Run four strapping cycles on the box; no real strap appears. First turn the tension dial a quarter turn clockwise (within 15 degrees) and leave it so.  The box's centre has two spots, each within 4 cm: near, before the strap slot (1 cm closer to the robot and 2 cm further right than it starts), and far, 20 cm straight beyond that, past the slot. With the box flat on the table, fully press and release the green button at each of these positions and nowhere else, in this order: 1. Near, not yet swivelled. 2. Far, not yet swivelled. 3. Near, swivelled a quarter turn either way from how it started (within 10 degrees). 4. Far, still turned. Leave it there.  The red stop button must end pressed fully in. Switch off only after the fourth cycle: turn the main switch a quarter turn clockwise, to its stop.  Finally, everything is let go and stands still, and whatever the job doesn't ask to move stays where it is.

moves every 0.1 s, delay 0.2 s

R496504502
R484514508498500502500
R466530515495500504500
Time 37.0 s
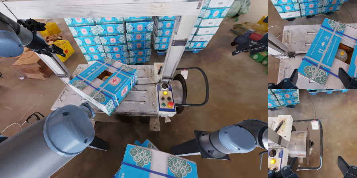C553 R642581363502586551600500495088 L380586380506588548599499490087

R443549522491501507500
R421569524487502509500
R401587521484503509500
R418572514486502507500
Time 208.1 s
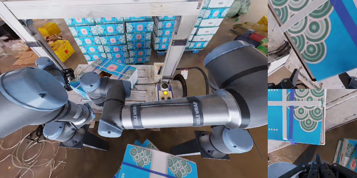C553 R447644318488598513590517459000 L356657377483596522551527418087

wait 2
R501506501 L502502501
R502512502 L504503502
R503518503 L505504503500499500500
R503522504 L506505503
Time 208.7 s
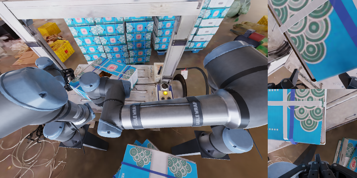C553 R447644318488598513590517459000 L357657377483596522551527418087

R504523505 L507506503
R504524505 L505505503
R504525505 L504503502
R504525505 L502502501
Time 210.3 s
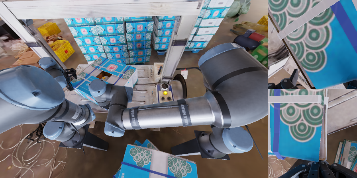C553 R448658322488598513590516459000 L358659379483596521551527419088

R500498511500501497500 L499496507
R500498511500501497500 L499495508
R501498511 L499495509
R501498512500500497500 L500496510
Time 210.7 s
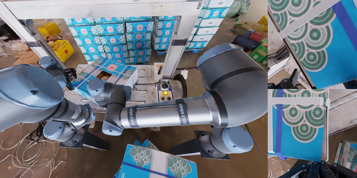C553 R448657323490599513590514459000 L358658380483596521551527418088

R501498514 L500496511
R501498515 L500496512
R501498516501501498500 L500496513
R501498517501501498500 L500496514
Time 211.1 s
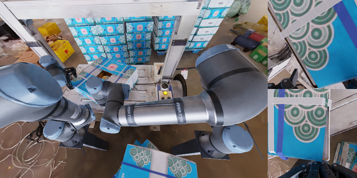C553 R448657325492599513590513459000 L358658381483596521551527418088

R502498518501501497500 L500496515
R502499518 L500496516
R502499518 L501496516
R502498518500500497500 L501496516
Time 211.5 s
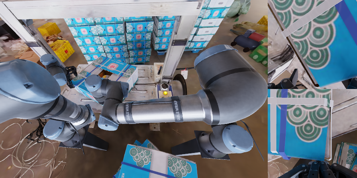C553 R448656328494599513590511458000 L358657384483596521551527419088

R502498518 L501496516
R502498518500500497500 L501496516
R502498518 L501497515
R501498518 L500497515
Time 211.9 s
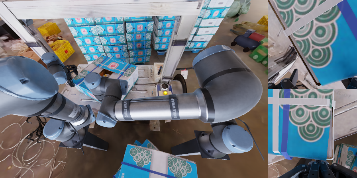C553 R448656331496599513591509459000 L358657388483596521551527418088

R501498519500501498500 L500497515
R501498519 L500496516500500499500
R502498519500501498500 L500496516
R502498519500501498500 L501497516500500498500
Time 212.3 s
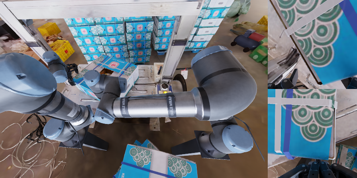C553 R447656335498599513591507458000 L358656391483596521551527418088

R502498518500500497500 L501497515
R502498518 L501497515500500498500
R502498518499500498500 L501497515
R502498519 L501497515499500498500
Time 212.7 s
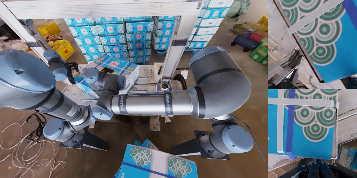C553 R447655338499599512591506458000 L358656394484597520552526418088

R501498519499501498500 L501497515
R501498518 L501497515499500498500
R502498515 L500497512
R502498515 L500498512
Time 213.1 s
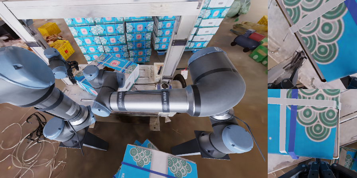C553 R447655341501599511591504458000 L359656397485597519552524418088

R502498514500500498500 L500498511500500498500
R500500500500500500500 L500500500500500500500
L500500500
L500501494
